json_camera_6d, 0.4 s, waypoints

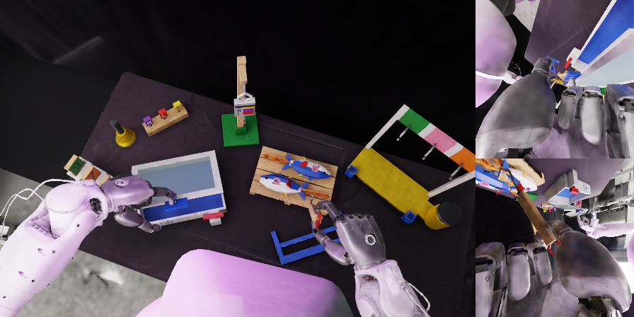R 180 132 817, -52 -27 81, -26 95 16, 17, tips -48 -81 193, -46 -107 194, -27 -77 97, -7 -80 91, 11 -88 81. L -185 135 869, 44 54 72, 38 -83 40, 57, tips -55 62 196, -54 129 197, -27 77 97, -6 80 92, 12 87 83. Camera 1032, 0 -34 -94
{"right": {"position": [0.180, 0.132, 0.817], "rotation": [0.814, 0.131, 0.566, -0.261, 0.953, 0.155], "gripper": 0.017, "thumb": [-0.048, -0.081, 0.193], "index": [-0.046, -0.107, 0.194], "middle": [-0.027, -0.077, 0.097], "ring": [-0.007, -0.080, 0.091], "little": [0.011, -0.088, 0.081]}, "left": {"position": [-0.185, 0.135, 0.869], "rotation": [-0.817, -0.095, 0.569, 0.378, -0.834, 0.403], "gripper": 0.057, "thumb": [-0.055, 0.062, 0.196], "index": [-0.054, 0.129, 0.197], "middle": [-0.027, 0.077, 0.097], "ring": [-0.006, 0.080, 0.092], "little": [0.012, 0.087, 0.083]}}

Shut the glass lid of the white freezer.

{"right": {"position": [0.180, 0.132, 0.817], "rotation": [0.814, 0.130, 0.566, -0.261, 0.953, 0.155], "gripper": 0.000, "thumb": [-0.048, -0.080, 0.194], "index": [-0.045, -0.107, 0.194], "middle": [-0.027, -0.077, 0.097], "ring": [-0.007, -0.080, 0.091], "little": [0.011, -0.088, 0.081]}, "left": {"position": [-0.183, 0.153, 0.882], "rotation": [-0.825, -0.097, 0.557, 0.377, -0.829, 0.413], "gripper": 0.060, "thumb": [-0.055, 0.062, 0.196], "index": [-0.054, 0.128, 0.197], "middle": [-0.027, 0.077, 0.097], "ring": [-0.006, 0.080, 0.092], "little": [0.012, 0.087, 0.083]}}
